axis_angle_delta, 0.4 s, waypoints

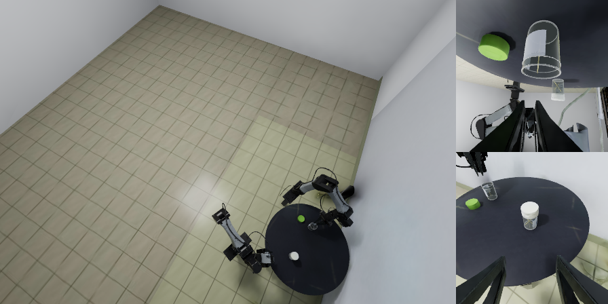R 195 -199 528, 54 70 -46, 79 -61 1, 60. L 249 203 500, -21 -70 -69, 97 -22 -8, 14. Camera 40 -434 2056, -36 30 -88, 65 76 0

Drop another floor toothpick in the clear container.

right position: 0.0 0.0 0.0; rotation: 0.21 -0.18 0.96 0.1; gripper: 6.0
left position: 0.4 6.0 2.2; rotation: 0.80 -0.40 0.45 9.9; gripper: 1.4
